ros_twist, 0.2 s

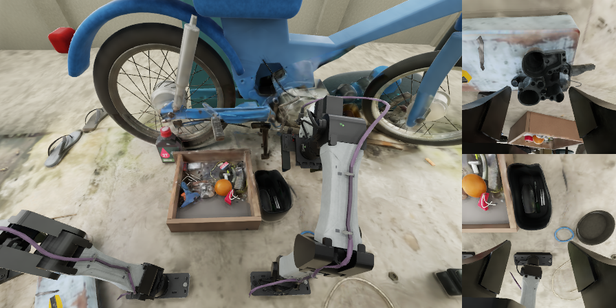R 269 -246 327, 46 2 -89, -1 -100 -3, 87. L 78 552 133, -5 2 -100, 89 45 -3, 87. Camera -91 -12 820, 64 -4 -76, -2 -100 3

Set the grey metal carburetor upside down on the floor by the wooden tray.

right_twist: {linear: {x: 0.000, y: 0.000, z: 0.000}, angular: {x: 0.00, y: 0.00, z: 0.00}}
right_gripper: {position: 0.087}
left_twist: {linear: {x: -0.001, y: 0.006, z: -0.004}, angular: {x: 0.00, y: -0.01, z: 0.02}}
left_gripper: {position: 0.047}
